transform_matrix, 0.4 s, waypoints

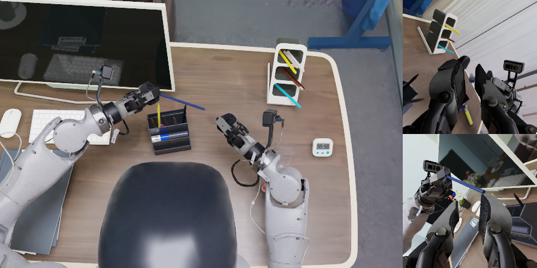R 459 -89 323, 69 72 12, 50 -34 -79, 24. L 517 90 369, 56 -83 -7, -44 -37 82, 6. Camera 52 -50 1263, 36 1 -93, 3 -100 0
right matrix: 0.528 0.502 0.685 0.459 -0.607 -0.341 0.718 -0.089 0.594 -0.795 0.124 0.323; gripper: 0.024
left matrix: 0.701 -0.443 0.559 0.517 0.427 -0.367 -0.826 0.090 0.572 0.818 -0.068 0.369; gripper: 0.006

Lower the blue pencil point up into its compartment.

right matrix: 0.425 0.648 0.632 0.445 -0.210 -0.609 0.765 -0.066 0.881 -0.458 -0.123 0.293; gripper: 0.025
left matrix: 0.635 -0.569 0.523 0.526 -0.019 -0.688 -0.725 0.088 0.772 0.450 -0.448 0.388; gripper: 0.000
